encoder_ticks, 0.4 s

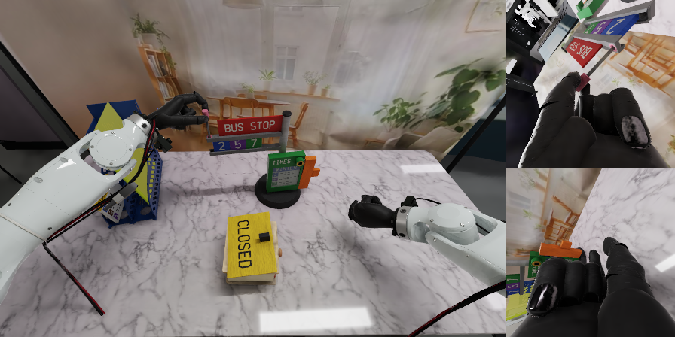R joints -74 -19 45 -90 -133 -3 -30, 481 -356 118, 59 -26 -76, -29 -95 10, 26, tips 17 -120 197, 19 -157 196, -3 -121 122, 12 -123 89, 27 -118 103. L joints 44 -44 -42 -82 -15 -12 -5, 603 111 372, 7 -99 -7, 100 7 -2, 13, tips -6 128 212, -15 148 196, -22 118 121, -8 119 114, 8 117 107. Camera 90 -12 704, 68 0 -73, 0 -100 0
1209,1837,2564,1019,532,2017,1701,26,17,-120,197,19,-157,196,-3,-121,122,12,-123,89,27,-118,103,2543,1545,1573,1119,1874,1908,1993,13,-6,128,212,-15,148,196,-22,118,121,-8,119,114,8,117,107

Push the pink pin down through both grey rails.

1209,1837,2564,1019,532,2017,1701,30,18,-120,197,19,-156,196,-3,-121,122,12,-123,89,27,-118,103,2569,1529,1588,1156,1895,1868,2016,0,-7,127,213,-16,148,196,-22,118,121,-8,119,114,8,117,107
